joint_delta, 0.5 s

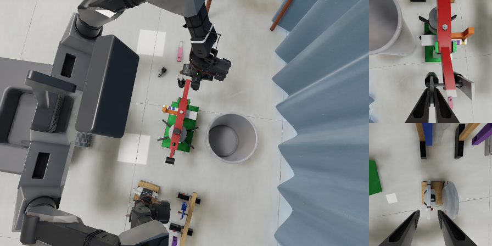R joints 5 123 -39 -20 -2 13, 220 -306 200, -15 2 -99, -15 -99 0, 32. L joints -18 110 -81 27 10 79, 371 223 324, 0 0 -100, -100 8 0, 6. Camera 365 -89 1080, -2 16 -99, 99 15 0

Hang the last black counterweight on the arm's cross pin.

R500500500500500500499 L498487535474502494494
